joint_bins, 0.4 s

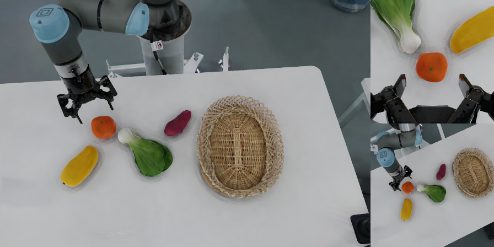R joints 104 -98 -126 -33 100 -35, 504 38 91, 17 21 -96, 78 -63 0, 88. Camera 805 434 864, -43 -17 -89, -38 92 0

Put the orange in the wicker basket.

130 120 126 138 128 130 255
